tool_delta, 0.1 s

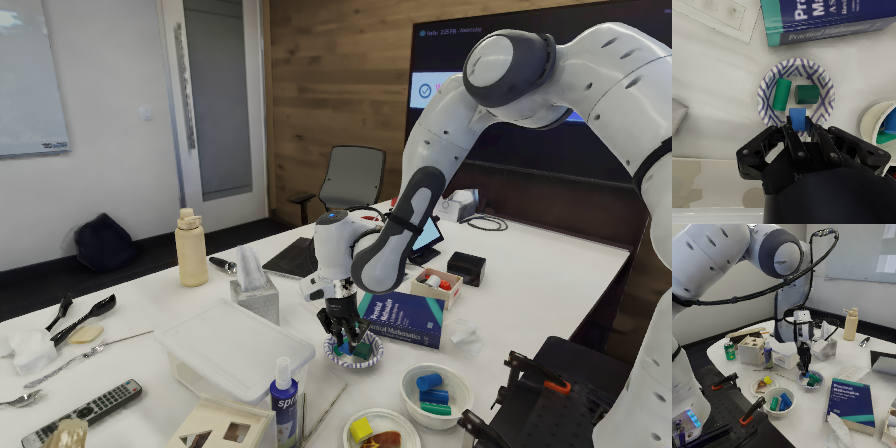R 43 585 751, 13 99 8, 86 -7 -50, 29. Camera 645, 1 34 94, 100 -3 0

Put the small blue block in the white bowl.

R510566436500497505471
